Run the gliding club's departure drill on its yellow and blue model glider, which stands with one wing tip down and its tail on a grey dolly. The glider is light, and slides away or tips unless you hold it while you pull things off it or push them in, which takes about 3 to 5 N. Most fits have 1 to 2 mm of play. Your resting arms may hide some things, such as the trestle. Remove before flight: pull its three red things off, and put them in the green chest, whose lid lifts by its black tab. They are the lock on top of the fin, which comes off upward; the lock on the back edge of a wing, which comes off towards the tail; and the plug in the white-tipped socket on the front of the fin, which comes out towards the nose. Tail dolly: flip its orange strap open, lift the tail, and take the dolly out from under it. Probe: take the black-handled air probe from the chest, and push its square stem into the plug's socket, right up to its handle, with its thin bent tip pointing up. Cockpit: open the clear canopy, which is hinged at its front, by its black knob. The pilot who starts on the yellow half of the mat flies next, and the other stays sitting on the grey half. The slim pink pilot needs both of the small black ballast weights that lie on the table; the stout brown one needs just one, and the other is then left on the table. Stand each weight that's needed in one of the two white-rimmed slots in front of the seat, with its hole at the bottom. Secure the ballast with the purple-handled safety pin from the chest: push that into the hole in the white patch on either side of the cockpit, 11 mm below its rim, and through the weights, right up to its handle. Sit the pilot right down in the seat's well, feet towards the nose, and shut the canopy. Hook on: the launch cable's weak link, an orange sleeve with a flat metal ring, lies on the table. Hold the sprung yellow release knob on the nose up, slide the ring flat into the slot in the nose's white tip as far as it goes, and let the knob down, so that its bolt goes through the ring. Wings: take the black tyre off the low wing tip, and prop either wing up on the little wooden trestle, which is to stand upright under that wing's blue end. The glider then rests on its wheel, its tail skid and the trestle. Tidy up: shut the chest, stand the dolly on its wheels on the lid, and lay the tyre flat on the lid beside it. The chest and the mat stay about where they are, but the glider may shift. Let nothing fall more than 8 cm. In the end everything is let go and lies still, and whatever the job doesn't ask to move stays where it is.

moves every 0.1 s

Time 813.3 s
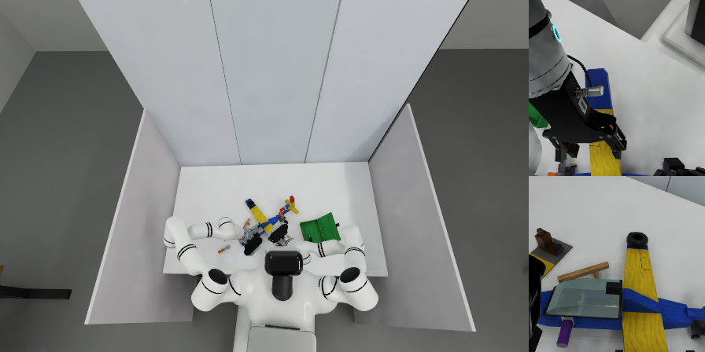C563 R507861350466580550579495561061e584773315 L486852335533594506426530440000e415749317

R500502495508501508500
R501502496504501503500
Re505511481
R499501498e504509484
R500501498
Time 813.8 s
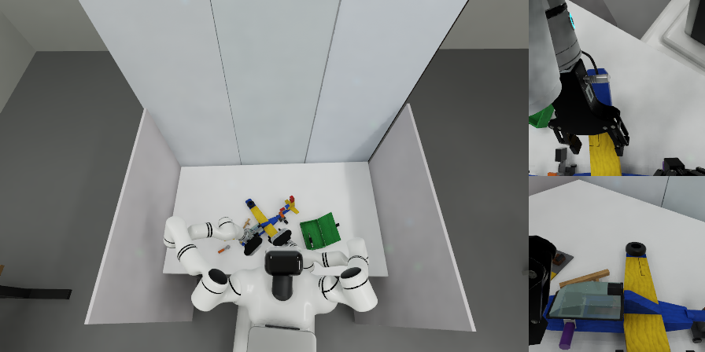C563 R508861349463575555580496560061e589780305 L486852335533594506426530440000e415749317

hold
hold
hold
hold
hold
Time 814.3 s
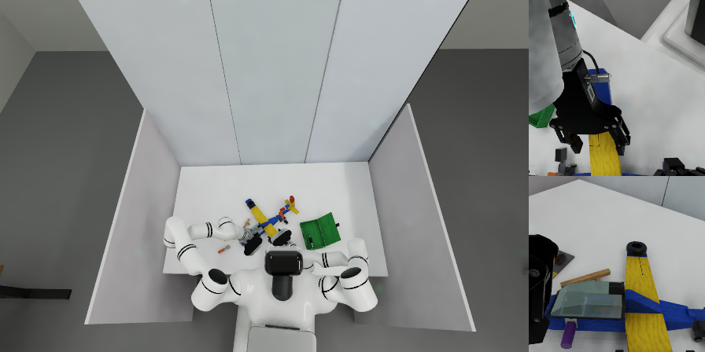C563 R507861349463575555580496560061e589780305 L486852335533594506426530440000e415749317

hold
hold
R499502502
R498504503
R497506504e500507489
R496506504e499508486
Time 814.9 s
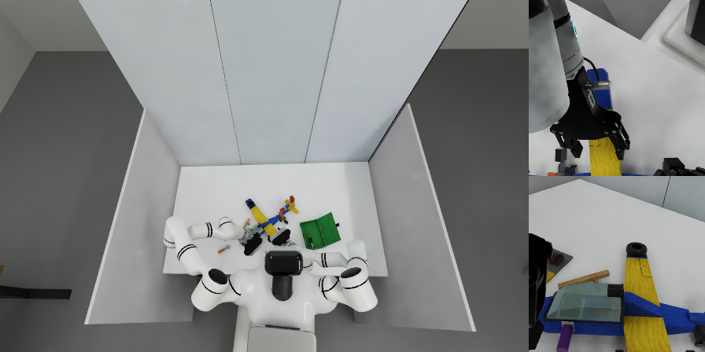C563 R507863350463575555580495560061e588781303 L486852335533594506426530440000e415749317

R498507501
R497505502
R497504503
R497504503e499504492
R497503503e499505491
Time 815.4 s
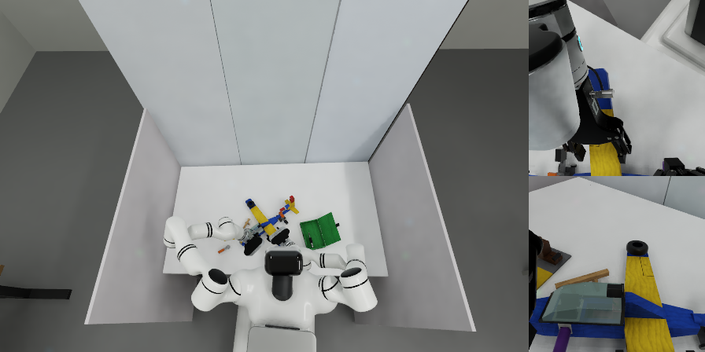C563 R506865352463575555580495560061e586783300 L486852335533594506426530440000e415749317

R499504500
R498503501
R499503502
R498502502
R498502502499500501500
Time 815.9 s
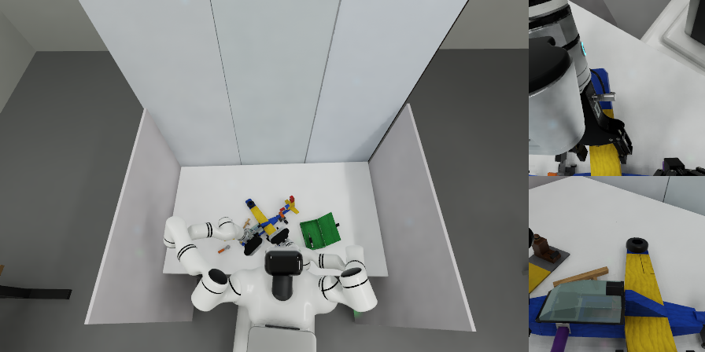C563 R505867352463575555580496560061e586784299 L486852335533594506426530440000e415749317

R497502502e499503494
R499502502e499504493
R499503499
R499503500
R499503501
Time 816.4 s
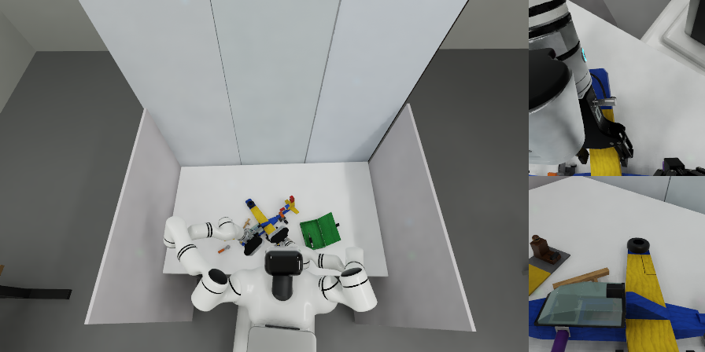C563 R505868353462575554580497560061e585785297 L486852335533594506426530440000e415749317

R498503502
R498502502
R498501501
R498501501
R498501501
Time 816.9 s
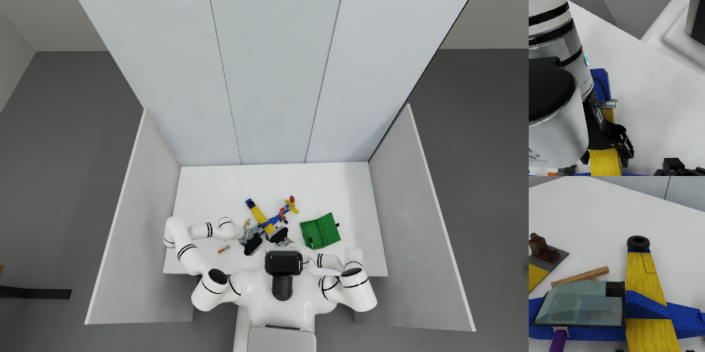C563 R504869354462575554580497560061e584785298 L486852335533594506426530440000e415749317

R499500501500499500460
R499500501500499500460
R500500501500500500460
R500500501500500500460
R500500501500500500460
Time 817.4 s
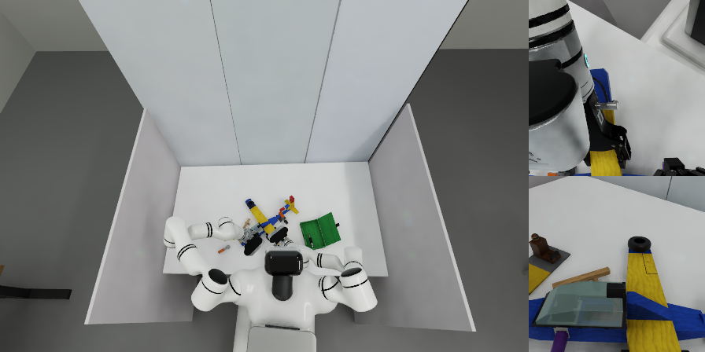C563 R504869354462575554580497560050e584785298 L486852335533594506426530440000e415748317

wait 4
L498485515499493501500e501490504
L495456538497481503500e503472510
L498446544499480502500e503467511
L500470524501491501500e502482505
L498493504
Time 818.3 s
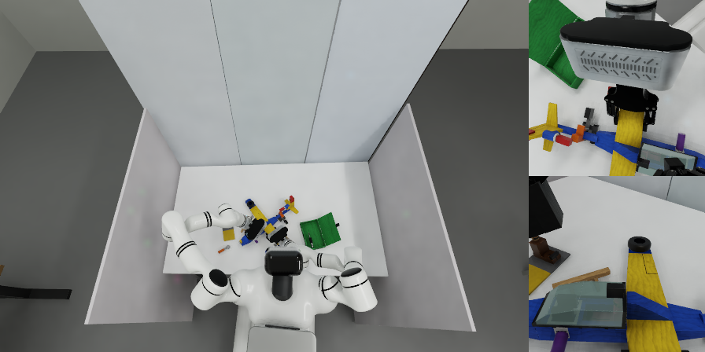C563 R504869354462575554580497560050e584785298 L485837347529595510440526424000e415739320

hold
hold
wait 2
L502500502499499500500e502500501
L504502506499496500500e505502504
L507504512499492500500e509505507
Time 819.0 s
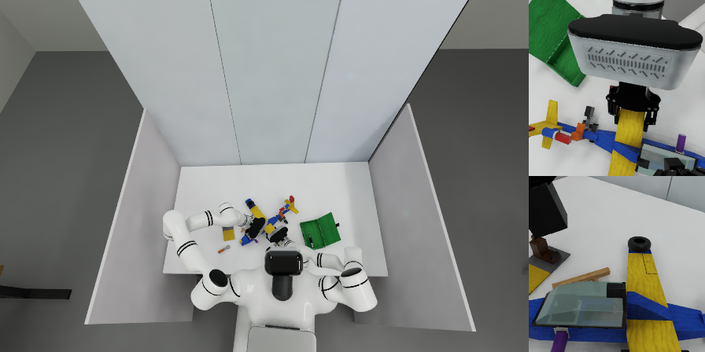C563 R504869354462575554580497560050e584785298 L486837349528595510444525421000e417740321

L511506517498489499500e514507510
L514508522497485499500e519508512
L517509524497482500500e524509514
L520511525497481500500e528510515
L522512526496479500500e531510515
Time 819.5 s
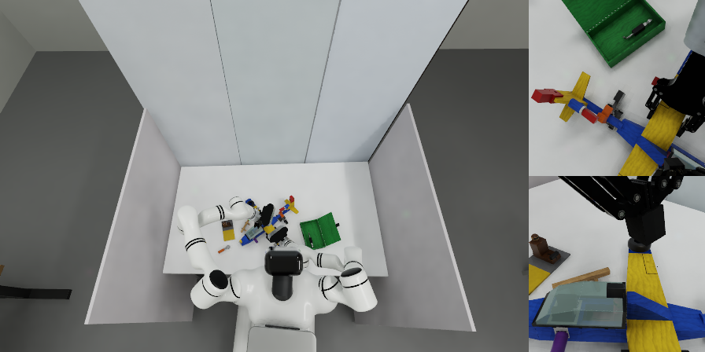C563 R504869354462575554580497560050e584785298 L494842360526596513473520406000e428744327

L523512526496477500500e535509514
L524512524497477500500e537509512
L524513522497477500500e538509510
L524513520498476500500e540508508
L523512518498477501500e540507505
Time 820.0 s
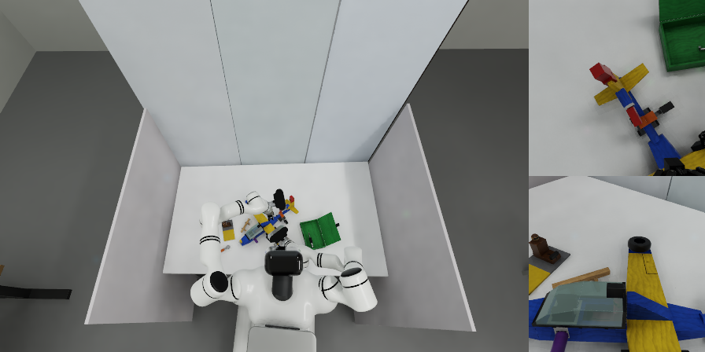C563 R504869354462575554580497560050e584785298 L506848372519597517518514403000e447748332

L522510516499479501500e539507502
L520509513500479500500e536506500
L517508511500481500500e533505498
L514507509501483501500e531505497
L512506507501485501500e527504496
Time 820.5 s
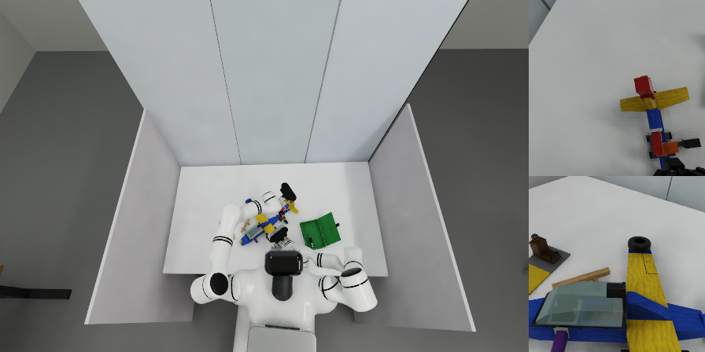C563 R504869354462575554580497560050e584785298 L516852379512597523553513416000e464751332

L509505505501489501500e521504496
L505503504501491500500e514503497
L504502502501495500500e508501498
L501501501e504501499
hold
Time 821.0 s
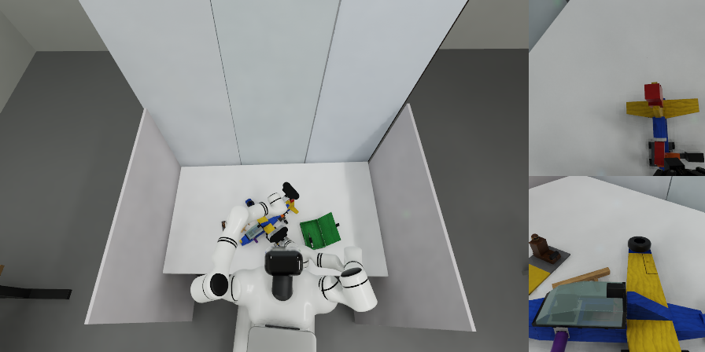C563 R504869354462575554580497560050e584785298 L518853380509596525562514423000e470752331

hold
hold
hold
L500503501499501500514
L500506502498501500508
L500507502498499500515
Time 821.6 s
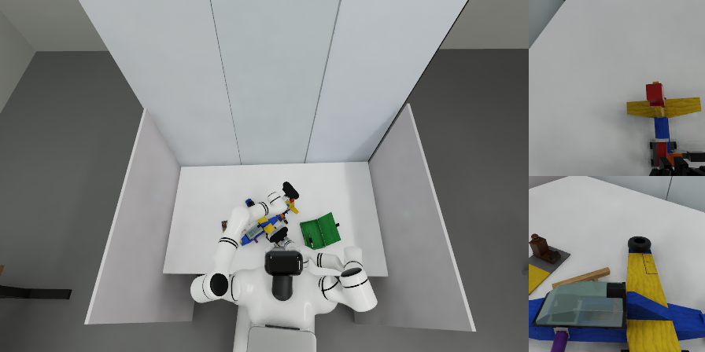C563 R504869354462575554580497560050e584785298 L517854381509597524561513422010e471753330

L501506501498500500509
L502505501499500500507
L501504501499499500500
L502503501
L502502501499500499506
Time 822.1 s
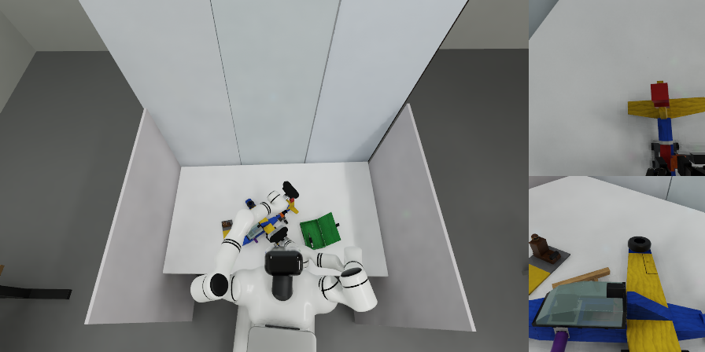C563 R504869354462575554580497560050e584785298 L517857381509597522561512421018e476756328

L502503500499500499506
L501503501
L502503501
L502503501
L502503501
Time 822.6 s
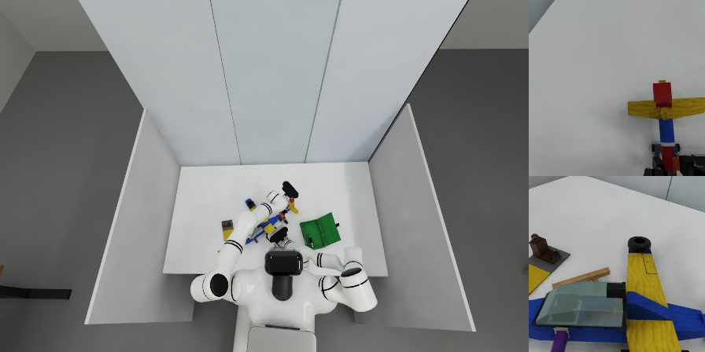C563 R504869354462575554580497560050e584785298 L517859382509597521561511421023e478757326

L501502500
L501502500
L501503501e514502493
L501503501e517503491
L503503501e516503491
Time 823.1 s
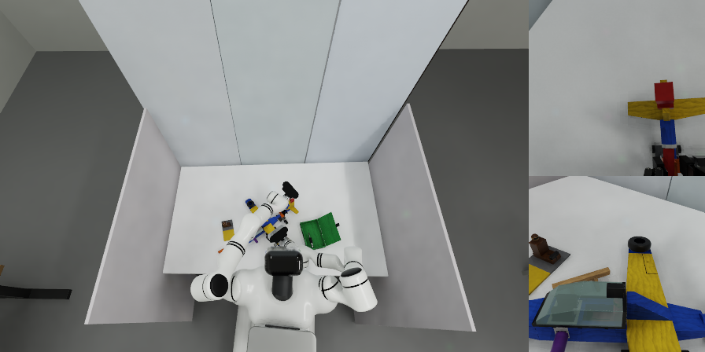C563 R504869354462575554580497560050e584785298 L518860382509597521561511421023e482758324

L501502501e514503492
L502501500e511502493
L502501500e508501495
L501501500499501500477e507501496
L501500501499501500477
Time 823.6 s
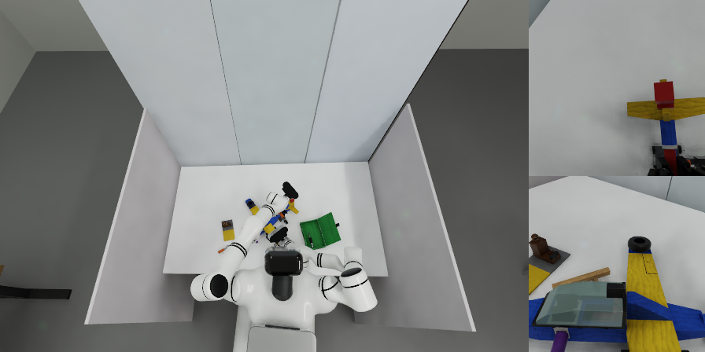C563 R504869354462575554580497560050e584785298 L518861382510597521560511421013e484759322

L501500501500500500488
L501500501500500501488
L501500501500500501488
hold
hold
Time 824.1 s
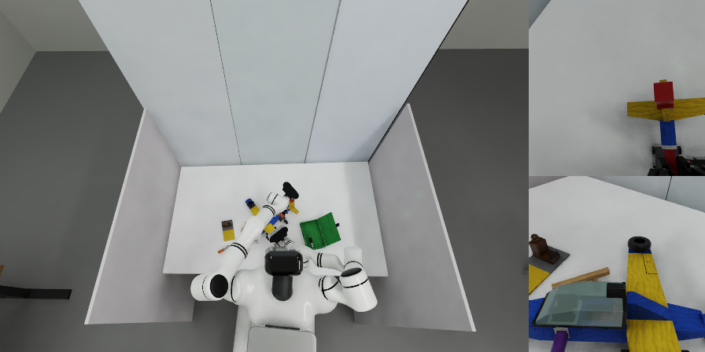C563 R504869354462575554580497560050e584785298 L518861382509597521561511421013e485759322

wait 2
L499500499
L497500498
L495500497
L493500495
L491500493
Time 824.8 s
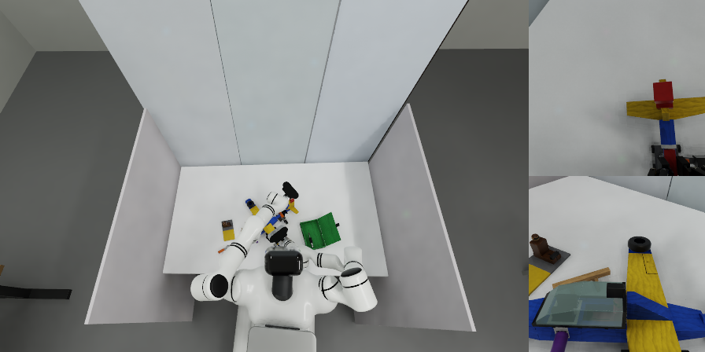C563 R504869354462575554580497561050e584785298 L518860382509597521561511422013e483758323

L490501492e451493523
L488502492e466496513
L489503493
L492502495
L493501495
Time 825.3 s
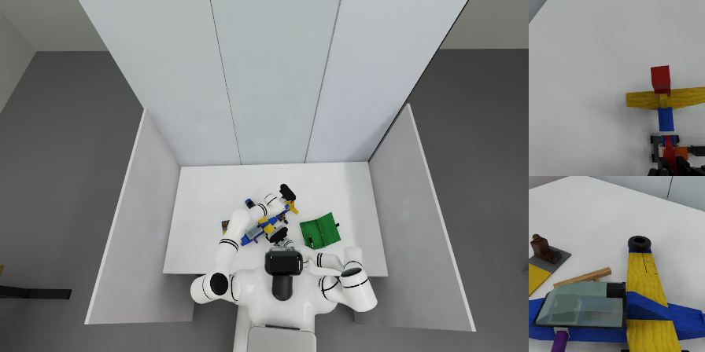C563 R503869354462575554580497560050e584785298 L514860379510597521561511421013e471757329

L493501495
L493501497
L493501498
L494501498
L496501498
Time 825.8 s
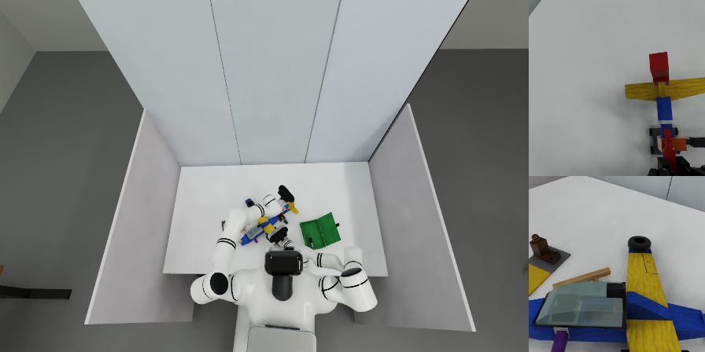C563 R504869354462575554580497560050e584785298 L512861378509597521560511421013e468756330

L497499500
L498496500
L498494500
L498492500
L498494501
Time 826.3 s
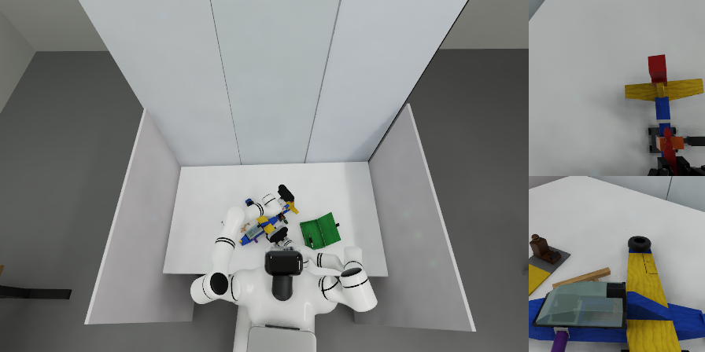C563 R504869354462575554580497560050e584785298 L512858377510597521561511421013e466755330

L498497501
L498499500
L498500500
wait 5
L499499499500499499490e495498501
L497495495499496499490e491496503
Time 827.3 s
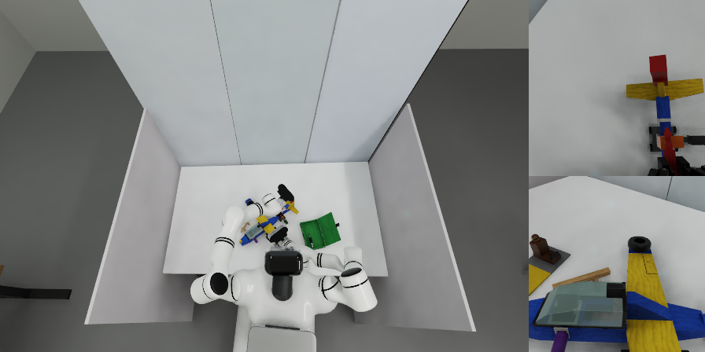C563 R504869354462575554580497560050e584785298 L512857377509597521562510422012e465753331

L495490489497493498490e486493504
L493485485495491497490e480490505
L489481483495489498490e477488505
L485477482496487498490e474487504
L483474482497487498490e471485503
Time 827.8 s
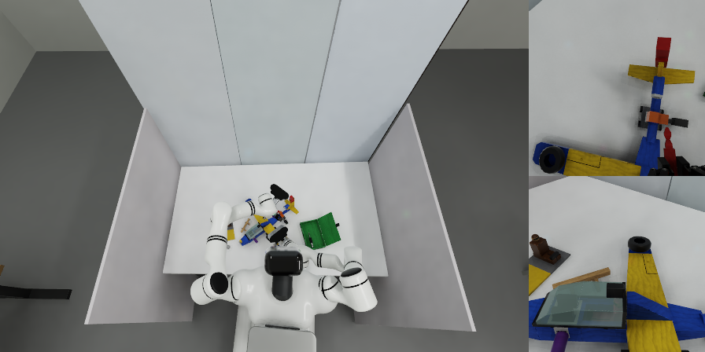C563 R504869354462575554580497560050e584785298 L507848369510598515577502437012e454748333

L480472484498487499490e471484501
L479472484499487499490e473485500
L479475486500489500490e475486498
L480479489500491500490e480488498
L485484492501493500490e485491498
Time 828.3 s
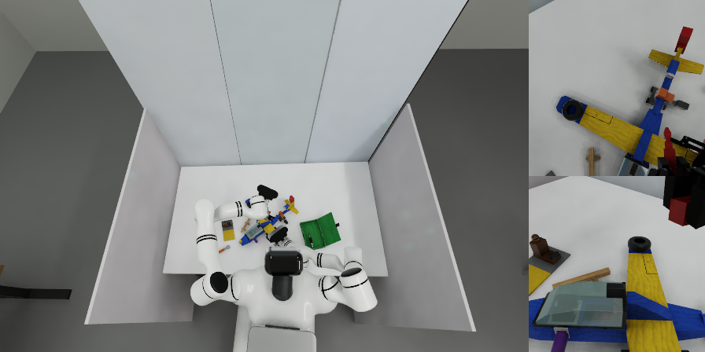C563 R504869354462575554580497560050e584785298 L497835362508598516589501455012e442740333

L490491496501496500490e491495498
L497497498e497499499
hold
hold
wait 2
L497503497499498500490e499503499
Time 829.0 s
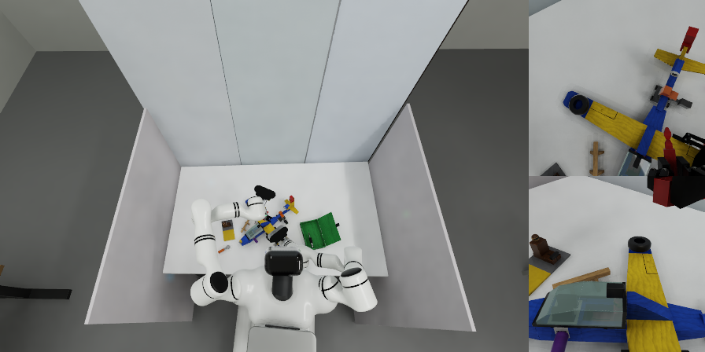C563 R504869354462575554580497560050e584785298 L495834361507598517590501457012e439740332

L489512491499495500490e492509496
L480523482498491500490e483518492
L474531472497487499490e476527486
L473534464497483497490e471532479
L477533457497482495490e468534473
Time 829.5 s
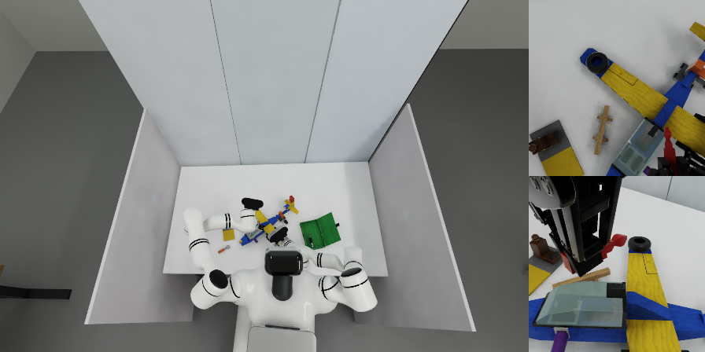C563 R504869354462575554580497560050e584785298 L484846349507598516598496480012e429751325

L482529454497481493490e469533468
L490522454497480491490e471531464
L496515457497481490490e475527464
L500508464498483491490e481521467
L502504472499487493490e487515474
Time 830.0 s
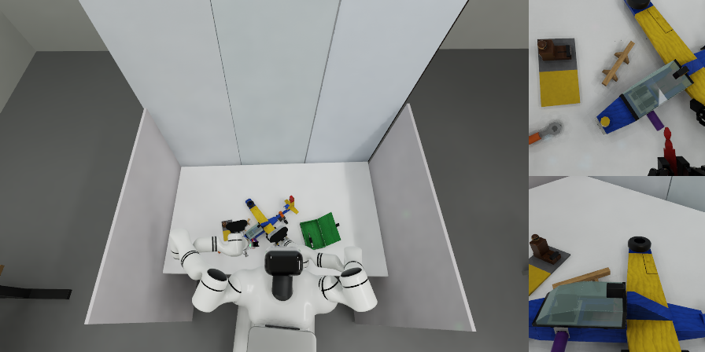C563 R504869354462575554580497560050e584785298 L480854329517597516597481515012e416764309

L502502483499493496490e493509483
L502501493499498498490e497504493
L502500499
hold
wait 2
L501502500499498500490e502502500
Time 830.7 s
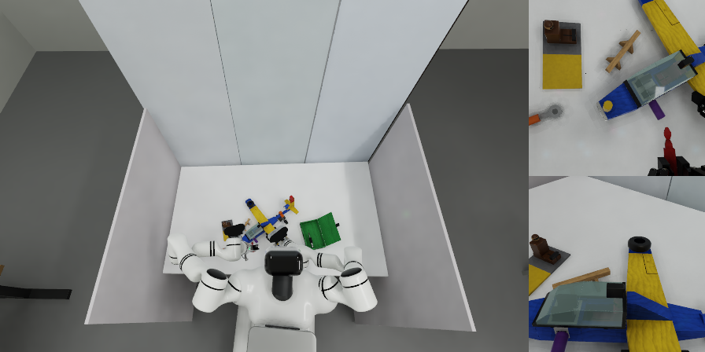C563 R504869354462575554580497560050e584785298 L481855326519597516596478520012e415767306

L503508500498493501490e508507503
L505515500496487501490e516512506
L509521499495483502490e523516508
L511526497494479504490e531519510
L514527493494477505490e537521509
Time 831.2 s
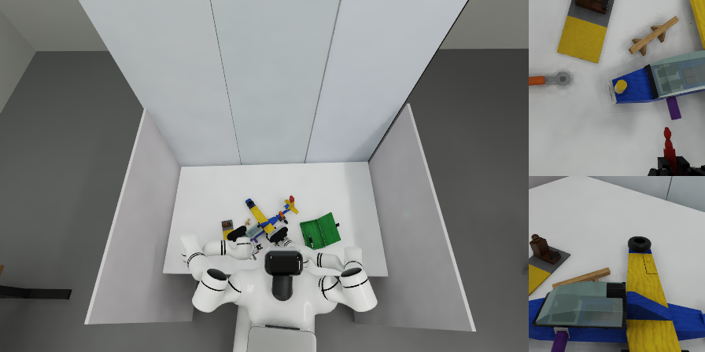C563 R504869354462575554580497560050e584785298 L485864326510599512585485551012e426774309

L514526491494476506490e540520507
L513524488495477507490e541517505
L512521486497478508490e541515503
L511517485498481508490e538512501
L509512486499485506490e532509499
